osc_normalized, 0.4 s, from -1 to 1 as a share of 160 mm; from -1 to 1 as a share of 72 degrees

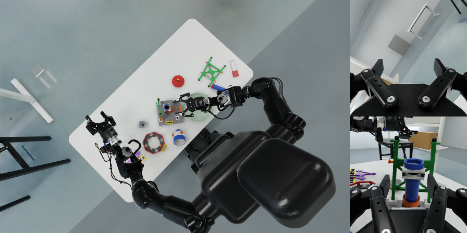R 391 -14 168, 55 84 -2, 84 -54 5, 61. L 645 321 264, 99 -11 0, -6 -56 -83, 88. Camera 274 85 1173, 8 -6 -99, -69 -73 -1

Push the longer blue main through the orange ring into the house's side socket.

[-0.206, -0.409, -0.070, -0.320, -0.224, 0.246, -0.04, 0.000, 0.000, 0.000, 0.000, 0.000, 0.000, -1.00]
